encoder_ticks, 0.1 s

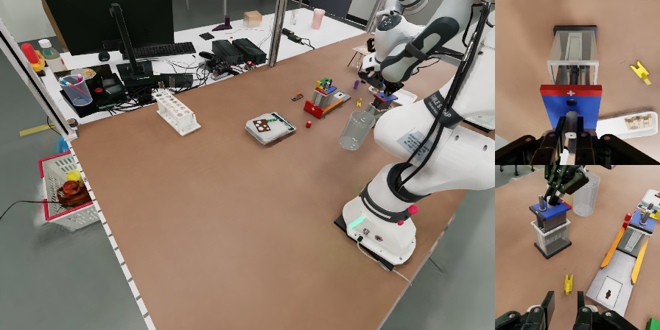R joints 35 17 -17 -116 55 109 -137, 460 -191 199, -36 65 -67, 84 54 7, 30. L joints -79 9 21 -132 -68 147 -76, 277 1 171, -16 -56 -81, 97 -24 -2, 16. Camera 4 1103 672, 47 -47 -75, -64 -76 8
2442,2246,1851,723,2674,3284,486,30,1151,2151,2292,544,1273,3723,1180,16

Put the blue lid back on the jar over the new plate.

2442,2246,1851,723,2674,3284,486,31,1152,2158,2290,548,1257,3724,1195,0
